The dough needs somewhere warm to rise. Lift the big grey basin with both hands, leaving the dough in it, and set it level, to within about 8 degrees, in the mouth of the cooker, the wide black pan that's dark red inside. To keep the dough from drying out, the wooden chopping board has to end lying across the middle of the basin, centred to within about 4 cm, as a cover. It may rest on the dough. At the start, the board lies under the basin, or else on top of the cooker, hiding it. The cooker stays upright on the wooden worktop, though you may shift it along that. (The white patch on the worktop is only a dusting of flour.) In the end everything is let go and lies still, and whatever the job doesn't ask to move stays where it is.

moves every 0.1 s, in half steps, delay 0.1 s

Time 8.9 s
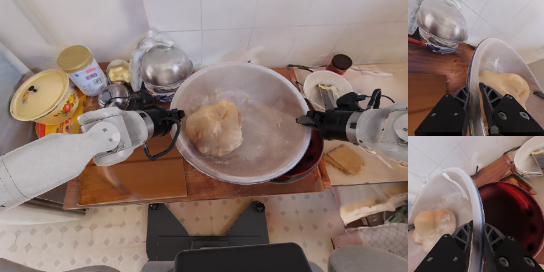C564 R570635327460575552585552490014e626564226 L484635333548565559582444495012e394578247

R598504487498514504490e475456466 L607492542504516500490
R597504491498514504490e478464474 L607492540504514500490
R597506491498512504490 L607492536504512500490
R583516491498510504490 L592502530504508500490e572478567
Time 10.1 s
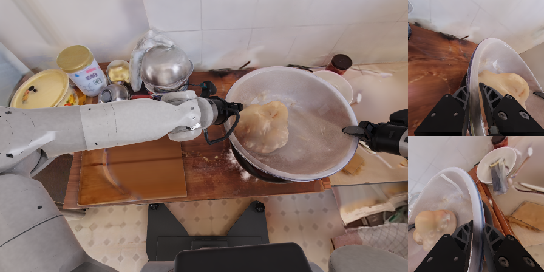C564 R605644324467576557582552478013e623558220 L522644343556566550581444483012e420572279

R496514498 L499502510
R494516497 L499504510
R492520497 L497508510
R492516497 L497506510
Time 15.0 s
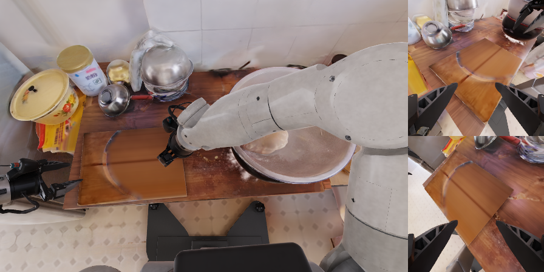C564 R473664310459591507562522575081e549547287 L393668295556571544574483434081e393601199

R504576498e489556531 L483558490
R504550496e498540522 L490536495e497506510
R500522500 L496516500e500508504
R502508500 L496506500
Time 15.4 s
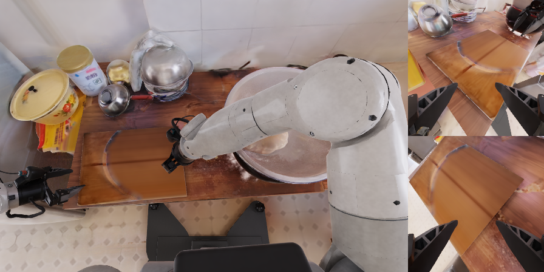C564 R474678310460591506563523575081e546557293 L390678294555571544574482435081e391601202

L496502500
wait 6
R498514500 L498514500
R498526500 L498528500
R500544498 L496542500
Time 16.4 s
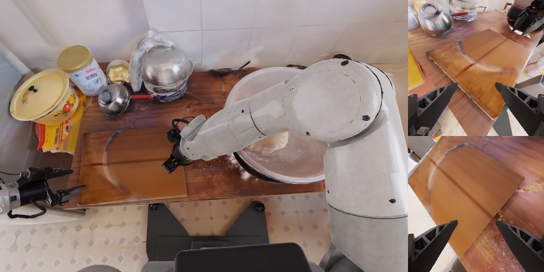C564 R473680310460591507563522575082e545559294 L390681294555571544574483435081e391600204

R500554500 L494550499
R500544498 L496540498
R498528498 L498526496
R490516499 L508514501
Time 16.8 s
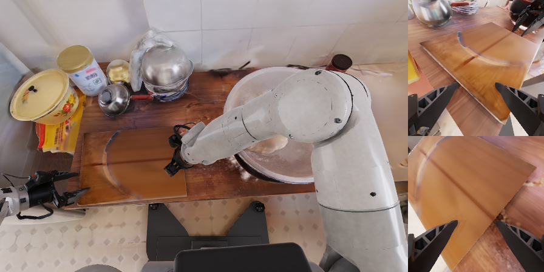C564 R473689310460591507563522575082e543565296 L389689294555571544574483435081e390599209

R484510497 L514508503
R482502496 L520502504
R480496494498498502500 L518500502
R477492492497498506500 L518498500500502498500
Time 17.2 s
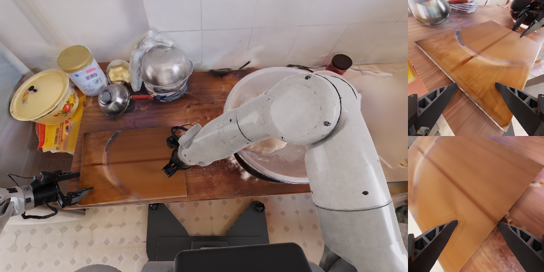C564 R471691310461592507563522575082e541567296 L391691294555571544574483435081e389598210

R471490489499498508500 L520496500500504496500
R467484487499498510500 L526494500501506494500
R461480484499496512500 L530490501501508494500
R461462486499496512500 L528474503503508494500
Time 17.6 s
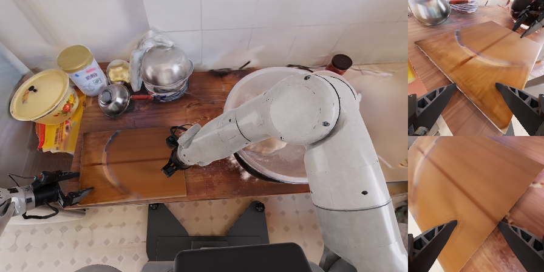C564 R471691310460591507563522575084e541567296 L391691294554571545575483436083e390599209

R461446488497496512500 L528456505503508494500
R463442493499498510500 L531450509503508494500
R465446491499498510500 L532454507503508494500
R467460489499496510500 L532470503503508492500
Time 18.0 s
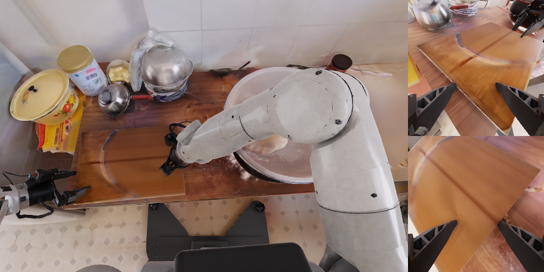C564 R470685310460591507562522575084e542564295 L391685294554572544575483436083e391600205

R465472489499498510500 L532482505505508492500
R465478487497498510500 L532486503503508494500
R465478489499496510500 L532486505503508494500
R465478491499496510500 L532486505503508494500
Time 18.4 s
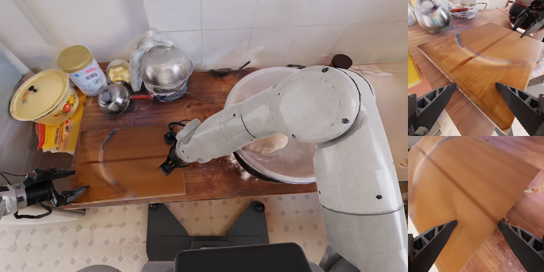C564 R471683310460591507563522575084e542562294 L391683294554571545575483436083e391601204

R465480489499496510500 L532488505503508494500
R465480489499498512500 L532488505503508494500
R465480489499498512500 L532488505503508494500
R465480489497496510500 L532488505503508494500
R465480491497496510500 L532488505503508494500
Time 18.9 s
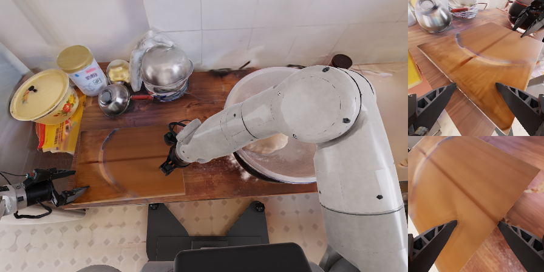C564 R471683310460591507563522575084e543562294 L391683294554571545575483436083e391601204

R465480491499496510500 L532488505503508494500
R465480489499498510500 L530488505503508494500
R465480487499498510500 L530488505503508494500
R467470489499496510500 L532476507503508494500
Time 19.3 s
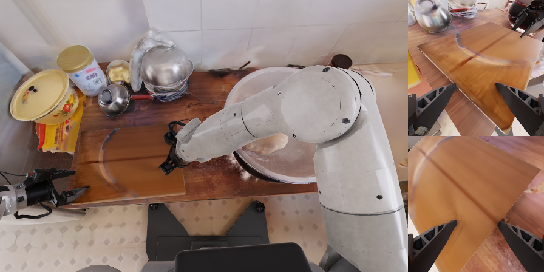C564 R471683310460591507563522575084e543562294 L391684294554571544575483436083e391601203

R469460491499496510500 L534464507503508494500
R471444491499498512500 L537450507503508494500
R475432492497498512500 L540442506503508494500
R476416494499496510500 L541428508503508494500
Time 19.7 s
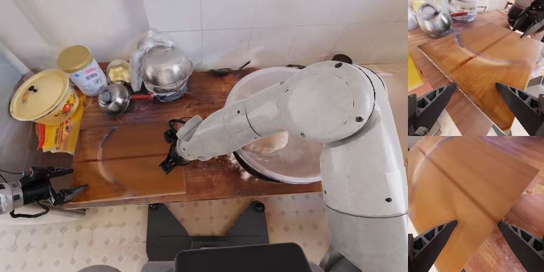C564 R472678310460591507563522575084e545558293 L392678294554571544575483436083e392601201

R478406496499496510500 L541418508503510494500
R480402496499498510500 L543412510503510494500
R480402496501498510500e546460480 L543412508503510494500
R480400496501496510500e548464480 L544412506502510496500
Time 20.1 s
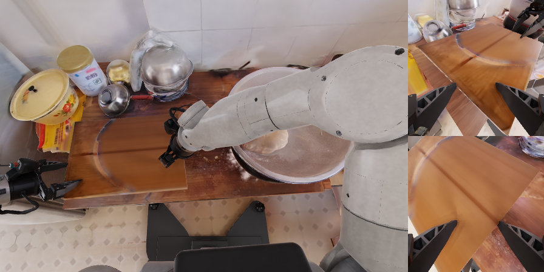C564 R474664311460591507563522575084e551549289 L394663295555571544574483436083e393602197

R482400496499498510500 L544412506502508496500
R482400496499498510500 L544412506502510496500
R482402496501498510500 L544414504502510496500
R486402497501498510500 L546414506502510496500
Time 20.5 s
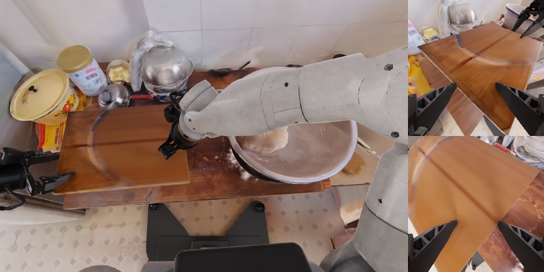C564 R477648312460592507563522574084e560542284 L397647296554571544575483436083e394602196

R492402497501498510500 L550416506503510494500
R502408500501498510500e551480474 L559420511502512496500
R510414501499498510500e556486475 L567424512502512496500
R524428504501498510500 L581436515502512496500
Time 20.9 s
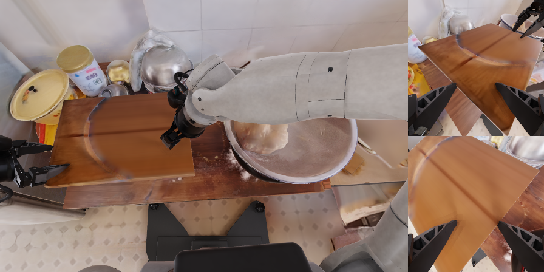C564 R482633314460591507563522574084e568537278 L402633299555571544574483435083e393601197

R533436509501498510500 L589448518502512496500
R543454508499500510500 L599462519500514498500
R547466508501502510500 L603470517502514498500
R552476507499500508500 L605482514502514496500
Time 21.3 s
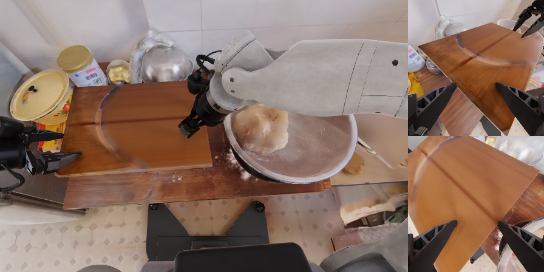C564 R494625317459591509564521574084e581536274 L414625304555571544574484434083e392600201

R552480507499500508500 L605488514500514496500
R552484505499502510500e549504468 L605490512500516496500
R552484503501502510500e547504464 L608490510502516496500
R554484505501502508500 L608492508500514496500
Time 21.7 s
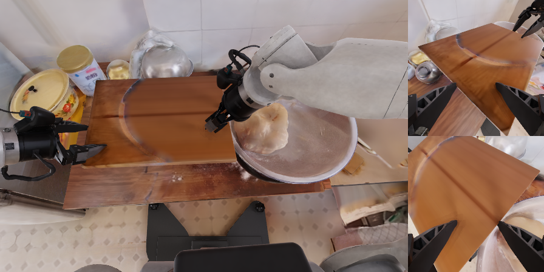C564 R510624321459591511565521573084e593539269 L430624309556570544572484432083e390599205

R552484503501500508500 L608492506500514496500
R550484501501500510500 L606490506502514496500
R550484499499500510500e540510459 L604490503502514496500
R551486497499500510500e532504457 L604492501500514496500
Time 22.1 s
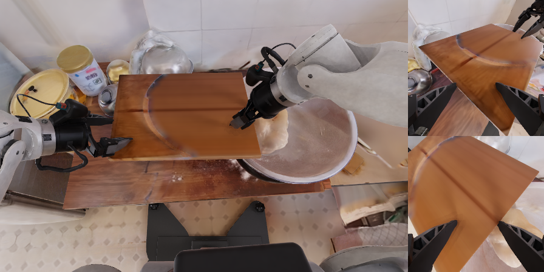C564 R526624323460591513567520572084e604543262 L445624314557570543570485431083e389595212

R552484499501502508500 L606492500500514496500
R553484497501502510500 L607490498502514496500
R551484495501500510500 L605490497502514496500
R551484495501500510500e526508456 L605492495500514496500
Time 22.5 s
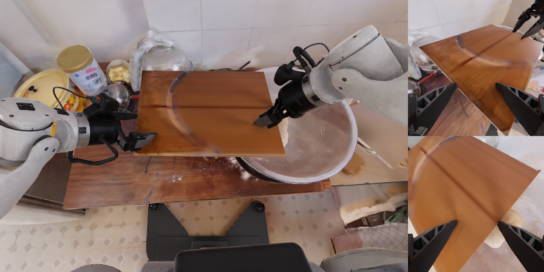C564 R542625325460591515569519570084e612547254 L462624317558569542568486428083e388588221

R551484495501500510500e516498453 L603494495500512496500
R553482495503500510500 L603494493500512496500
R551484495503500512500 L603494491500512496500
R549484492501500512500e514506461 L601494489502512496500
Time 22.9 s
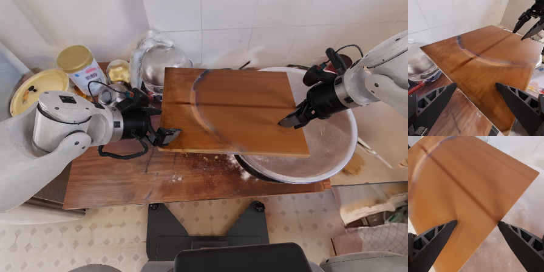C564 R559625325460590517570518569084e617550246 L478624320559569541567487427083e390579234

R547482492501500510500e501488464 L599492489502512496500
R549482490501500508500 L602492487500512496500
R549486492501498510500 L602492487500510496500
R547486492503498512500 L599490489501510494500
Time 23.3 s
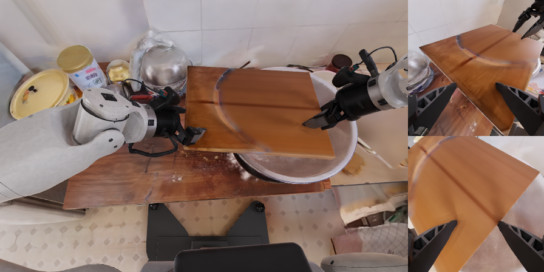C564 R575625324461590518573518567084e619551239 L494624322560569540564488425083e395571247

R545486490503498512500e492482477 L597488489503510494500
R543486490503496512500e489480483 L595490489502508496500
R543490488499498510500 L596490487500508496500
R529496491499498510500 L582494485501508494500
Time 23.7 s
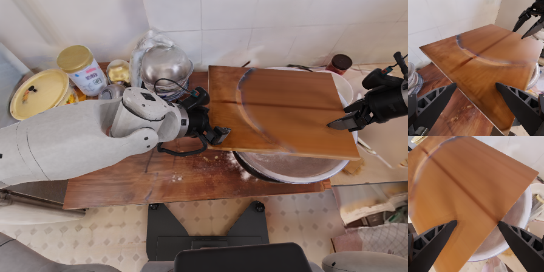C564 R591625324461590520573517566084e619549235 L510625322561569539563488423083e403565259

R517498493501496510500 L570498486503508494500
R501502494501494510500 L553500487502508496500
R491502493501494510500 L543500486500506496500
R482502494501494512500 L537500487501506494500
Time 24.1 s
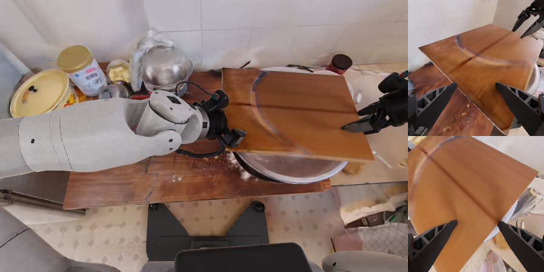C564 R600627323461590521574517565084e619550235 L519627322561569539562488423083e410563267

R480502496501494512500 L535500487503506494500
R476502496501494510500 L529498487501506494500e515490509
R470502493499494510500 L526500484500506496500e511490507
R470502495501494510500 L523498486500506496500
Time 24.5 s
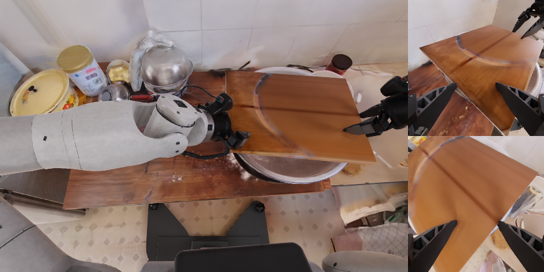C564 R603630323461590521574517565084e620551235 L522629322562568539562488423083e412563269

R470502497501494510500 L523498486500506496500
R470502497501494510500 L523498488500506496500
R470502497501494510500 L525500488503506494500
R468498497501494510500 L523496486503506494500
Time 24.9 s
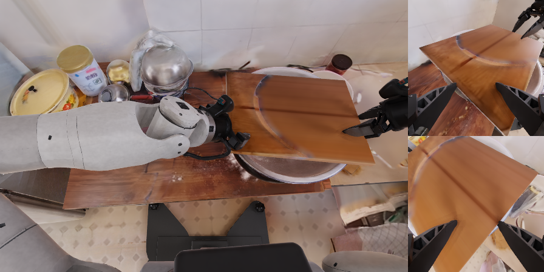C564 R603632323461589521574517565084e620552235 L522631322562568539562488423083e413563270

R468494497499494510500 L522494482498506496500
R466492497499494510500 L522494482498506496500
R466492495501494510500 L522492482500508496500
R466492495501494510500 L522492482500508496500
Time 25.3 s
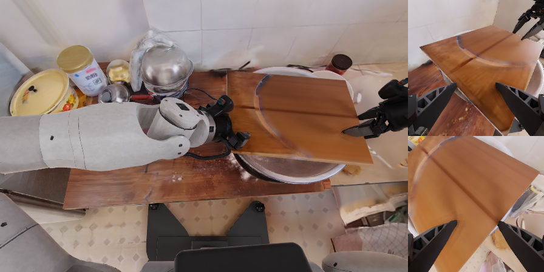C564 R603632323461589521574517565084e620552235 L522631323562568540562488423083e413564270

R466492497501494510500 L522492482498506496500
R466492497499494510500 L522492482498506496500
R466492497499494510500 L522492482500508496500
R466492497501494510500 L522492482500508496500
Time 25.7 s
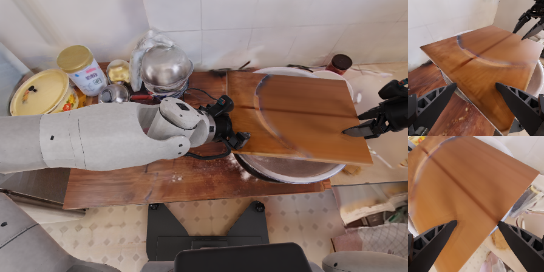C564 R603632323461589521574517565084e621552235 L522631323562568540562489423083e413564270

R466492497501494510500 L522492482498508496500
R466492497501494510500 L522492480498506496500
R466492497501494510500 L522492480498506496500
R466492497499494510500 L522492482500508496500
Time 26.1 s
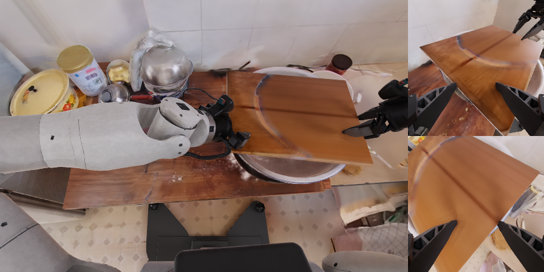C564 R604632323461589521574517565084e621552235 L522631323562568540563488423083e413564270

R466492495499494510500 L520492482500508496500
R466492495501494510500 L520492480498508496500
R466490497501494510500 L520492480498506496500
R466492497499494510500 L522492480498506496500
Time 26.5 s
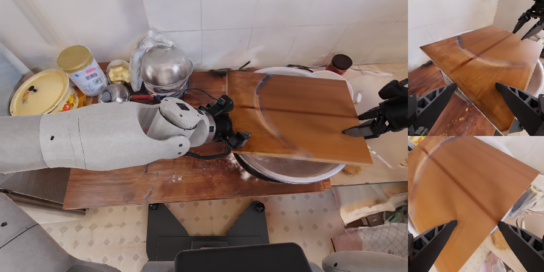C564 R604632323461589521574517565084e621552235 L522631323562568540562489423083e413564270

R466492497499494510500 L522492482500506496500
R466492495499494510500 L520492482500508496500
R466490495501494510500 L520492482500508496500
R466490495501494510500 L520492482498506496500
